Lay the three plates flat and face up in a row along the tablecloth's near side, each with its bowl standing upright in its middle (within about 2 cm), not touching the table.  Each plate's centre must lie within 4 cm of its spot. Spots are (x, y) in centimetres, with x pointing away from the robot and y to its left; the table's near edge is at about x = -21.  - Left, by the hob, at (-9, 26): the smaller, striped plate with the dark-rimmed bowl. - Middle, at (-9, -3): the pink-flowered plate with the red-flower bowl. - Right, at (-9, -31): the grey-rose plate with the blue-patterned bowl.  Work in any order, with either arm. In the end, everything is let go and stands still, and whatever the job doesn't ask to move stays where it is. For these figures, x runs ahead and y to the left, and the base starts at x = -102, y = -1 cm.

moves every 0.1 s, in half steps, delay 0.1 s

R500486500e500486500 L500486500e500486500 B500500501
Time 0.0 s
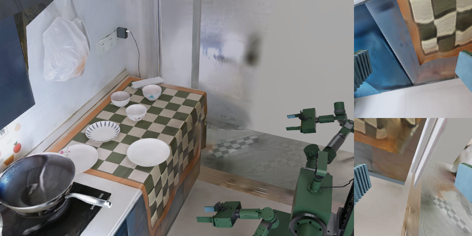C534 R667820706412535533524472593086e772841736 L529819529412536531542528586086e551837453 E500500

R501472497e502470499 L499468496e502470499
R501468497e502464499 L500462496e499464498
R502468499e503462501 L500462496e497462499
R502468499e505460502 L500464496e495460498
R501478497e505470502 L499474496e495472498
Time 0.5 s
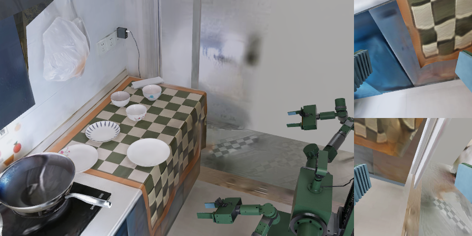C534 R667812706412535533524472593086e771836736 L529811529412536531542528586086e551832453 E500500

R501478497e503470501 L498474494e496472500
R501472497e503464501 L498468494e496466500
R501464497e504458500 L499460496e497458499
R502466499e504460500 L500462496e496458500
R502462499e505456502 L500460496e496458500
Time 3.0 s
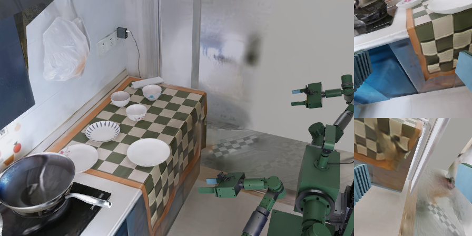C534 R667776706412535533524472593086e771799736 L529775530412536531542529586086e551795453 E500500

R501472497e503464501 L500468494e496466500
R501462497e504458500 L500460496e497458499
R501466497e504458500 L500462496e495458498
R501464497e505456502 L498460494e495458498
R502464499e503458501 L498460494e496460500
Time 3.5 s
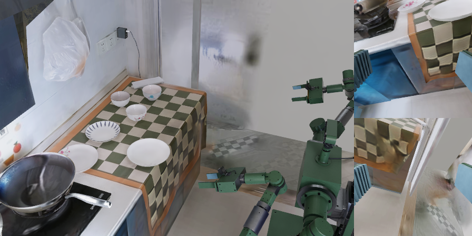C534 R667768706412534533524472593086e771791736 L529768530412536531542528586086e551787453 E500500

R502466499e503460503 L500464496e496460500
R501462497e505456502 L499460496e495456498
R501464497e504456500 L499460496e497458497
R501468497e505458502 L500462496e495458498
R501478497e505470502 L500474496e495472498
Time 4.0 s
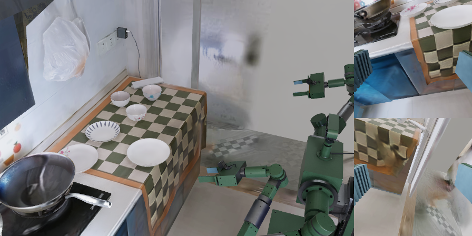C534 R667760706412535533524472593086e771783736 L529758530412536531542529586086e551779453 E500500

R501476497e503470503 L498474494e495472498
R501470497e503464501 L498468494e495466498
R502468499e505460502 L500464496e493460498
R504478499e505470502 L500474496e493470498
R501478497e505470502 L499474496e495472498
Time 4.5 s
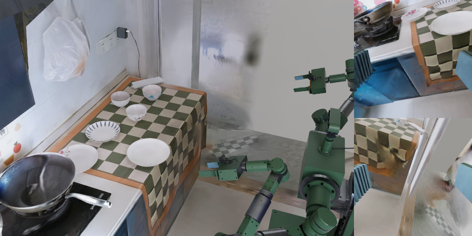C534 R667753706412535533524472593086e771776736 L529752530412536531542529586086e551772453 E500500

R501470497e504464500 L498468494e495466498
R501462497e504458500 L498460494e496460500
R501468497e503458503 L500462496e495458498
R502464499e503456503 L500460496e495456498
R502462499e504458500 L498460494e495458498
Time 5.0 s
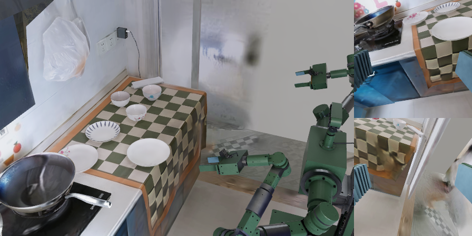C534 R667746706412535533524472593086e771768736 L529745530412536531542529586086e551765453 E500500

R501464497e504458500 L498460494e497460499
R501468497e503458501 L500462496e496460500
R501462497e503456501 L500460496e496456500
R501462497e504458500 L498460494e497458497
R502466499e504460500 L499462496e495460498
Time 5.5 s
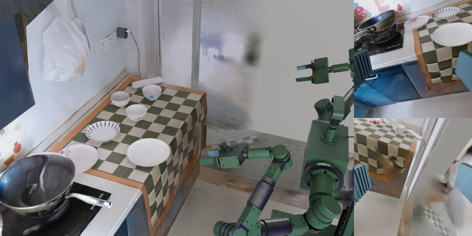C534 R667737706412535533524472593086e771760736 L529736530412536531542528586086e551756453 E500500

R502464499e505458502 L499460496e496458500
R501464497e503458501 L500460496e496458500
R501466497e503458503 L500464494e495460498
R501462497e505456502 L498460494e495458498
R501464497e504458500 L499462496e496458500
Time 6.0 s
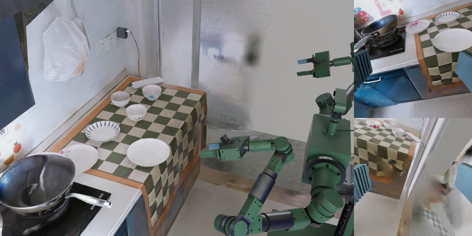C534 R667728706412535533524472593086e771751736 L529727529412536531542528586086e551748453 E500500

R501468497e505460502 L500462496e495458498
R503476497e503470503 L500474496e495470498
R502480499e505470502 L500476496e493472498
R502486499e506476504 L499480496e493476498
R501478497e505468502 L498474494e493470498
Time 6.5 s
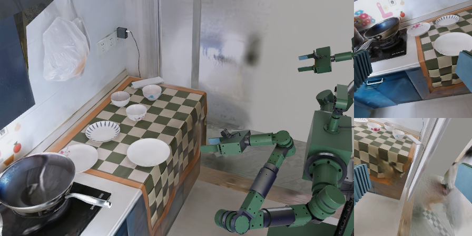C534 R667722706412535534524472593086e771746736 L529721530412535531542529586086e551742453 E500500

R501480497e504474500 L498478494e495476498
R501492497e504484500 L500488496e495486498
Re503490503 L500494496e495490498
Re503490503 L498496494e495492498
Re505492502 L498496494e493492498
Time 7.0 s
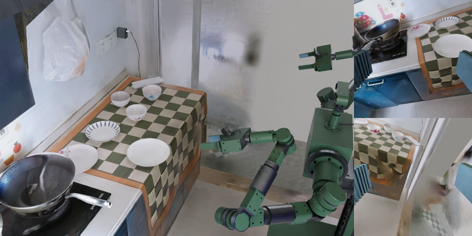C534 R667720706412535533524472593086e771743736 L529719530412536531542528586086e551739453 E499505

Re505492502 L500496496e493492498
L499496498e494492500
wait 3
E463693
E463693
E486647
E499578
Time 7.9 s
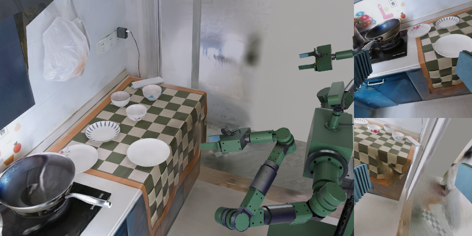C534 R667720706412535533524472593086e771743736 L529719529412536531542528586086e551739453 E493526

E500521
hold
hold
B505500502
B510500503
B515500504
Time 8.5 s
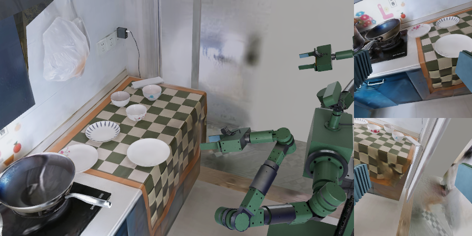C534 R667720706412535533524472593086e770743736 L529719529412536531542528586086e550739453 E493539

B518500504
B519500504
B519500504
B519500504
B519500505
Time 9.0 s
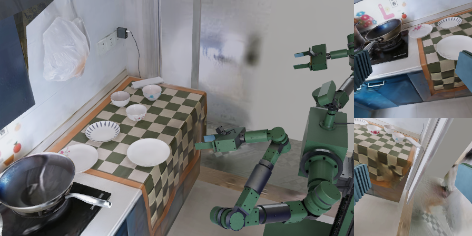C534 R660720708412535532523472593086e763743739 L523719530412536530541528587086e546739454 E493539

B519500505
B519500505
B518500505
B518500504
B518500504
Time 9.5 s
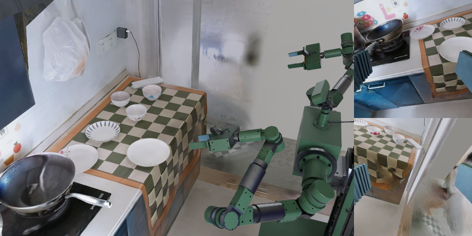C534 R652720710411535531522472593086e755743742 L517719530411536529540528587086e541739455 E493539

B519500504
B519500504
B519500505
B519500505
B519500505
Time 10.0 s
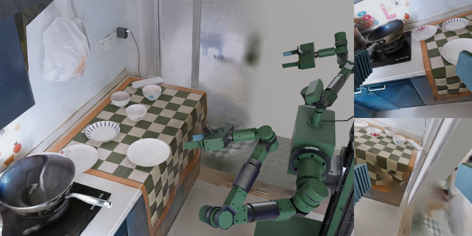C534 R645720712411535530521472594086e748743745 L513719531411536528539528588086e537739455 E493539

B519500505
B519500504
B519501504
B519501504
B518501505
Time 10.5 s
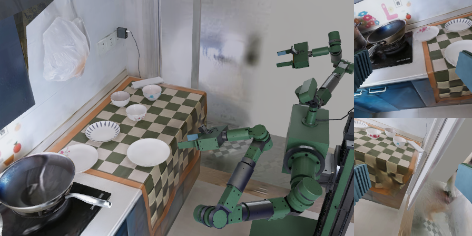C534 R638720713411535529520472594086e740743748 L507719531411536527538528588086e533739456 E493539

B518501505
B518501505
B519501504
B519501504
B519501505
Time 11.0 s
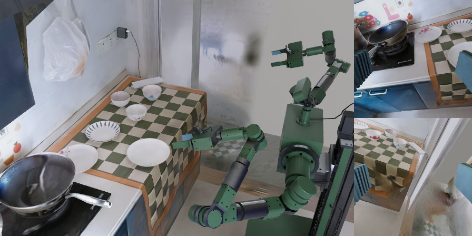C534 R631720715411535528519472594086e733743750 L502719531410536526537528588086e528739456 E493539

B519501505
B519501505
B519501505
B519500504
B519500504
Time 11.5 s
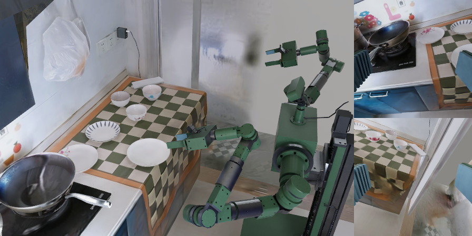C534 R623720716410535527518472594086e725743753 L497719531410536525536528589086e524739457 E493539

B519501504
B519501505
B519501505
B519501505
B519501505
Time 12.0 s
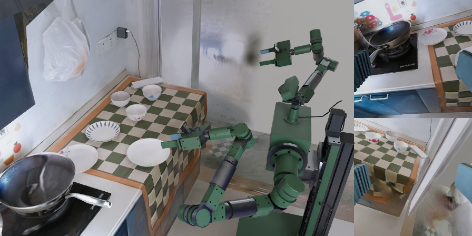C534 R615720718410535526517472594086e716743756 L491719532410536524535528589086e519739457 E493539

B518501504
B518501504
B518501504
B519501505
B519501505
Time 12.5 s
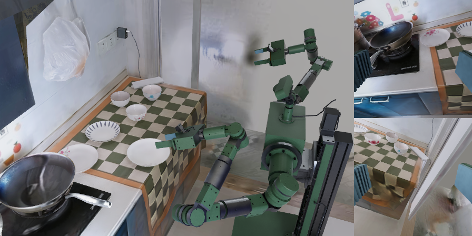C534 R608720719410535525516472595086e709743758 L486719532410536523534528590086e515739458 E493539

B519501505
B519501505
B519500504
B519500504
B519500504
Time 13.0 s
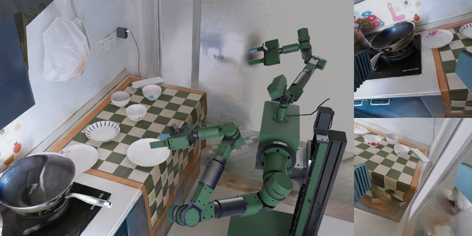C534 R601720721409535524515472595086e701743760 L480719532409536522533528590086e510739458 E493539

B519501504
B519501505
B519501505
B519501505
B519501505
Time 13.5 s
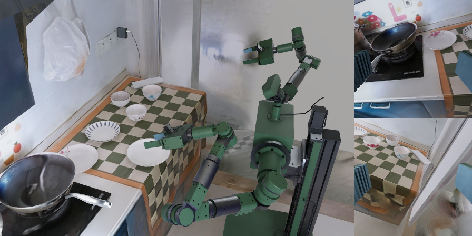C534 R593720722409535523514472595086e693743763 L475719532409536521532528590086e505739458 E493539

B519501504
B519501504
B519501505
B519501505
B519501505
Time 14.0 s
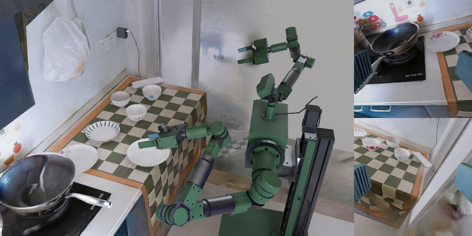C534 R586720723409535522513472595086e686743765 L470719531409536520531528591086e501739458 E493539

B519501504
B519501504
B518501505
B518501505
B518501505
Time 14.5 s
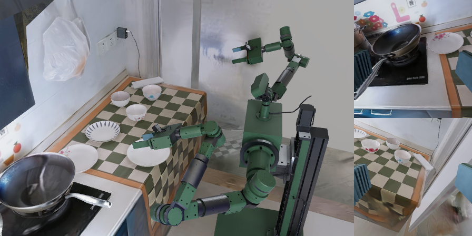C534 R578720724409535521511472595086e677743767 L464719531409536519530528591086e496739458 E493539

B514501503
B509501502
hold
hold
hold
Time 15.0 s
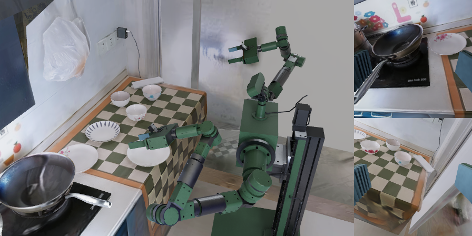C534 R575720725409535521511472595086e674743768 L462719531409536519530528591086e494739458 E493539

hold
hold
R489506500499500498460 L503506503496504499460
R479510501499502496460 L505512507493508498460
R455520499500506494466 L509526518487516498460
R434532499498506490484 L513538525478522499471e511514477
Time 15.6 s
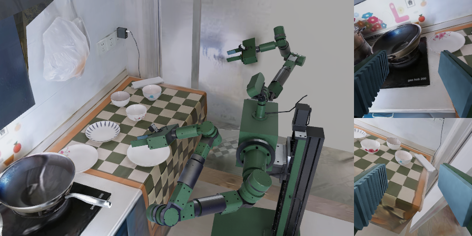C534 R570722724410537522512472595043e673736766 L463721533410538522536534587039e494741457 E493539

R411548500496508484493 L519556536470534500483e513524472
R394554500496510482500 L524566542464542500494
R387560499497512480500 L528576547462546501500
R384560497496512478500 L529582551459550504500
R383564500496512478500 L529586551458554507500
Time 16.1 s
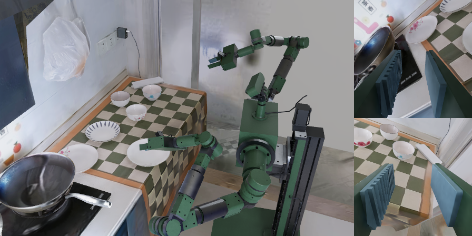C534 R542736723419552528516474595037e663706755 L469739545422547542563560550024e496751452 E493539

R381564501497512480500 L530586553458556509500
R382566498496510478500 L529586551461556510500
R382566498494510479500 L531584550462556512500
R382566498493510479500 L532586552462558514500
R382564498493510479500 L531588555465560515500e494556513
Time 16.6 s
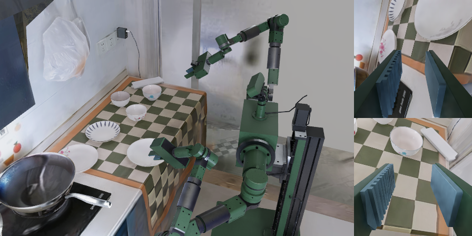C534 R510752724433566533522476595037e626678742 L477761559444558559564576486024e497764450 E493539

R382564496493510481500 L528582549469556515500e495554515
R383566494493510481500 L530576547472552517500
R386564497491512482500 L522560537479542514500
R389560498489512483500 L517546530484534510500
R405554496492508484500 L511530519489522506500
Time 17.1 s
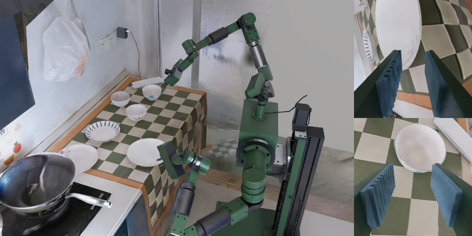C534 R478766724447578533529479594037e588677735 L484779570462566565536575445024e496774453 E493539

R424544496493506488500 L509518512493512505500
R450528497495504493500 L504508505497506503500
R470516498499504496500
R487510498
R496502499
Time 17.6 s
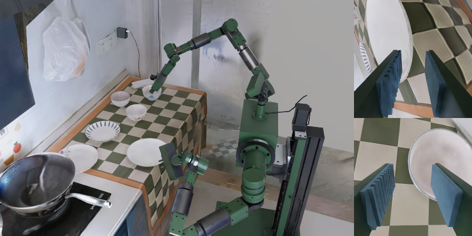C534 R466773723454582533531481593037e570684732 L485782571465568565532574440024e496776454 E493539

hold
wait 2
R496510501 L495506508
R491520503 L491512516
R480540509 L483526530
R471554515 L477536542
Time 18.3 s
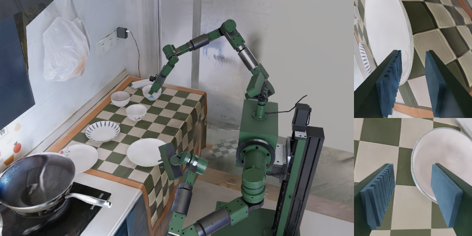C534 R464778723454583532531481593037e567685732 L483785575465567565532574441024e495777457 E493539

R478548514 L483534536
R483534511 L490526525
R486526509 L490520519
R490520508 L492516513
R495510504498498501463 L496508508502500499477
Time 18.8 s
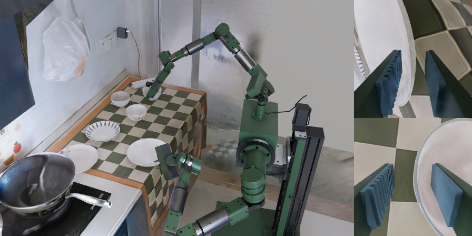C534 R459787726454583532531481593037e561690733 L479792581465567565532574441024e493781462 E493539

R498502501498498501463 L499502503500500500477
R500500500500500500480 L500500500500500500493
R500500500500500500494
R500500500500500500494
R500498500500500500494
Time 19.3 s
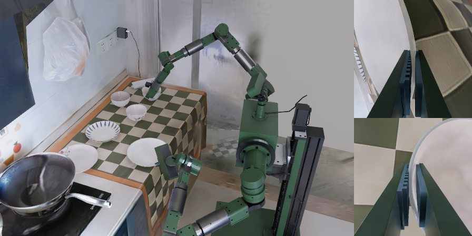C534 R459787727454583532530481593007e561690733 L479792582465567565532574441004e492781462 E493539

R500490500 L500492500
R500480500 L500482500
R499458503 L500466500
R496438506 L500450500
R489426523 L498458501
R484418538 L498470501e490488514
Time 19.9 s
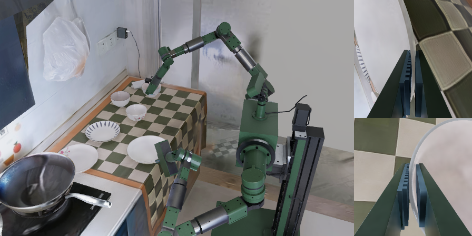C534 R457776728454583531529481594000e564689734 L480785582466568565532573440004e491778464 E493539

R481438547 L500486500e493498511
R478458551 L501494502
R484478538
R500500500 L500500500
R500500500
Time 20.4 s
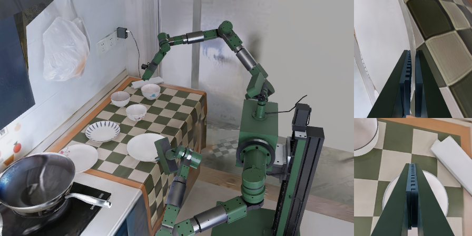C534 R454766738454583532530481593000e566690737 L480784582466568565533573440004e490777465 E493539

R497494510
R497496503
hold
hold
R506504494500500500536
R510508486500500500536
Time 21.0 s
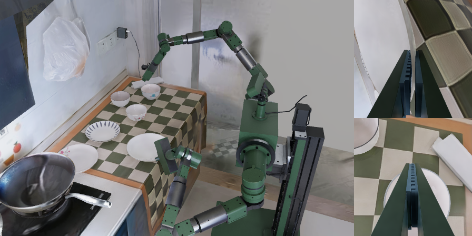C534 R454766738454583532530481593013e566689737 L480784582466568565532573440004e490777465 E493539

R521516469500500500523
R532524454
R537528450502502499500
R535526451
R523518464
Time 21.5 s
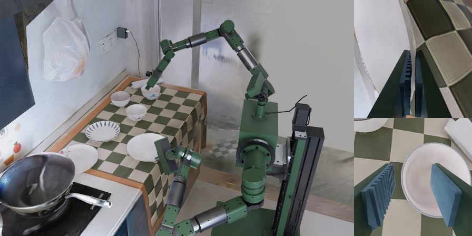C534 R462773727455583532531481593036e568687735 L480784582466568565532573440004e490777465 E493539

R514510480
R505504492
hold
hold
hold
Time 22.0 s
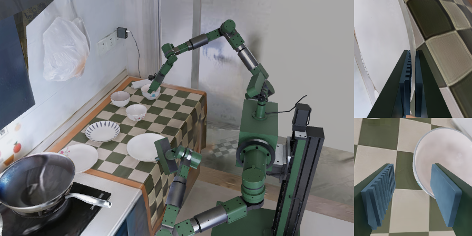C534 R464774724455583532531481593036e567686733 L480784582466568565532573440004e490777465 E493539

R495508504
R490518508
R482534515
R474548522
R477544519
R483536512
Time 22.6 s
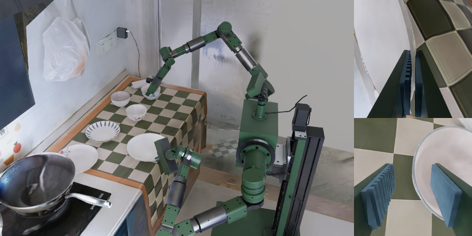C534 R459782728455583532531481593036e563689734 L480784582466568565532573440004e490777465 E493539

R487526511
R490520508
R495512504500500500464
R498504501500500500464
R500500500500500500481
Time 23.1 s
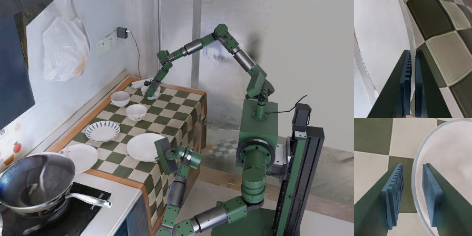C534 R457787729454583532531481593006e560692734 L480784582466568565532573440004e490777465 E493539

R500500500500500500495
R500498500500500500494
R500500500500500500494
R500488500
R500476500
R500450500
R500426500
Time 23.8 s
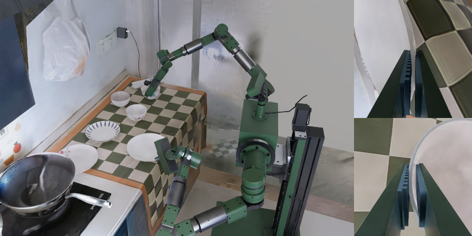C534 R457783729455583532531480593007e562691734 L480784582466568565532573440004e490777465 E493539

R498420501
R498420501
R499442498
R499466498
R500484500
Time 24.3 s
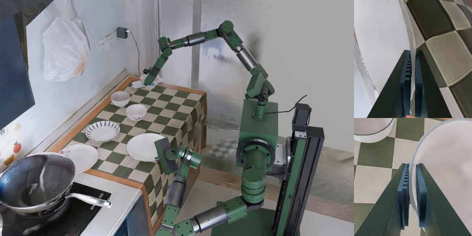C534 R457766729455583532531481593007e566687733 L480784582466568565532573440004e490777465 E493539

R500494500
hold
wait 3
L505500509
L511500517500502500498
L519498536500506500498
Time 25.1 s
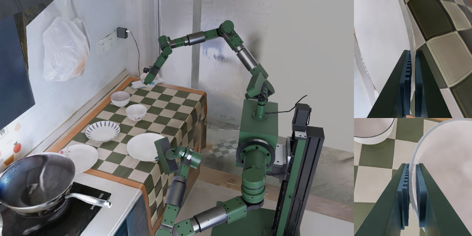C534 R457765729455583532531481593007e566687733 L480784583466568565532573440004e488776469 E493539

L527498552500506500498
L539498573500508500498
L546498592498512501498
L546498605498512501498
L545498609500512500498
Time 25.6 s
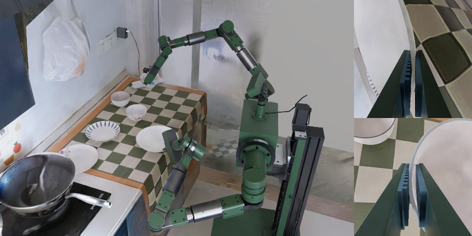C534 R457765729455583532531481593007e566687733 L490784603471568567528573437004e482773488 E493539

L540498611500514500498
L534498613501512502498
L529500617501512502498
L524500619500514500498
L519500619500514500498
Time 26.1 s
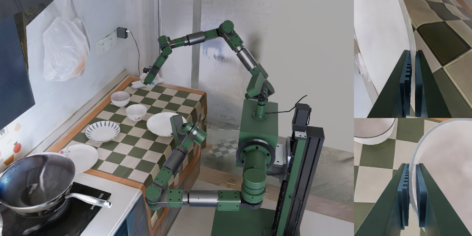C534 R457765729455583532531481593007e566687733 L498784634479568570520573435004e479769516 E493539

L517500617500512500498
L515500618500512500498
L515500618500512500498
L515502618500512500498
L513502619500512500498
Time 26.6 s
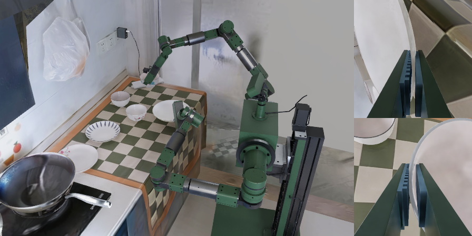C534 R457765729455583532531481593007e566687733 L501784666487568572513573433004e484765540 E493539

L513502619500512500498
L510500616500512500498
L512502610500512500498e545462584
L509504607499510498498e550460580
L509516584500508500498
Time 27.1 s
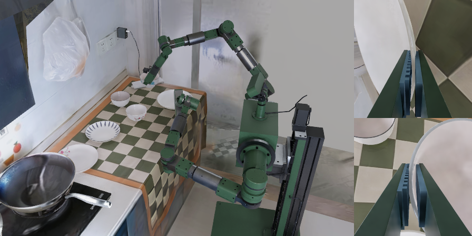C534 R457765729455583532531481593007e566687733 L503785696495568573505573432004e494761561 E493539

L511530560500506500498
L506532534
L505528515
L502522506e499490498
L503518503e496482495
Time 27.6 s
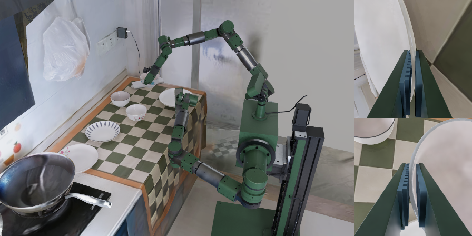C534 R457765729455583532531481593007e566687733 L505792705497568573504574432004e500761570 E493539

L498508501500500500520
L500504500500500500520
L499502498498500501509
hold
hold
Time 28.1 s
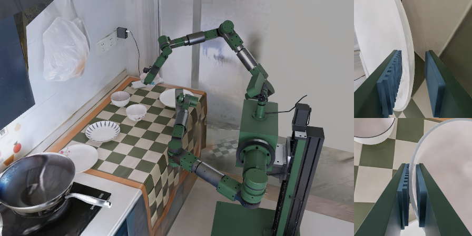C534 R457765729455583532531481593007e566687733 L505792705497568574503574433023e499758569 E493539

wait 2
L501492491
L502484482
R509502497 L500468464
R517504494 L497456450
R538508486 L478462438500492500500e464460441
